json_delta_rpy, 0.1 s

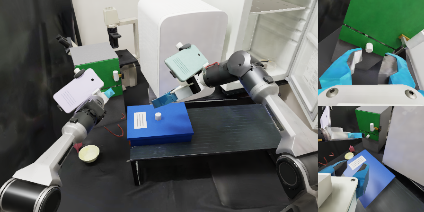R 386 -47 301, 56 58 -59, 72 -70 -1, 52. L 552 174 216, 92 4 -39, 26 -81 52, 43. Camera -219 32 744, 79 -9 -61, -12 -99 -1

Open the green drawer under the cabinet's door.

{"right": {"grip": 0.39}, "left": {"position": {"x": 1.9, "y": 0.3, "z": -1.2}, "rotation": {"roll": -0.2, "pitch": 0.0, "yaw": 0.0}, "grip": 0.31}}
